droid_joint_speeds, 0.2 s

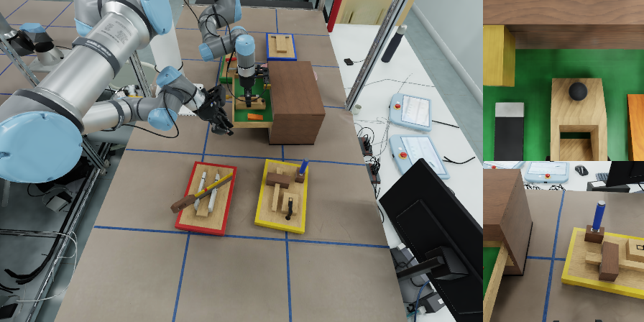R joints 20 -132 143 -45 67 71, 344 -471 276, 62 4 -79, 7 -100 0, 37. L joints -23 -165 -68 -82 -101 -78, 411 -179 160, 9 1 -100, 7 -100 0, 50. Camera 415 -1131 1006, -2 57 -82, 100 5 1

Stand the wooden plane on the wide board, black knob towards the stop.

[0.00, 0.00, 0.00, 0.00, 0.00, 0.00, 0.59, -0.01, -0.02, -0.06, 0.08, -0.01, 0.01, 0.89]
